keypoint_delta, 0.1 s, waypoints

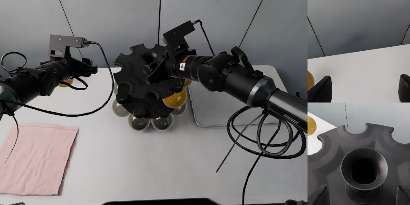R 18 411 405, -51 57 64, 78 0 63, 63. L -233 460 456, 10 56 82, 99 -1 -12, 63. Camera 687, 2 84 55, 100 -2 0

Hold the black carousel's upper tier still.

R496510516493500490496500501 L462530518484497511474497494
